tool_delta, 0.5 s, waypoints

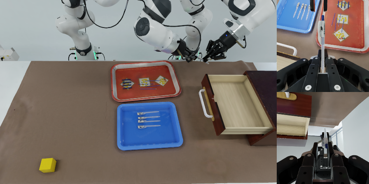R 282 576 641, 76 61 22, -27 -1 96, 20. L 364 624 672, -59 79 -17, -28 0 96, 9. Camera 875, 2 81 59, 100 -2 0

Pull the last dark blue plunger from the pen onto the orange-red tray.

R499503516500496499499 L500499500500500500491
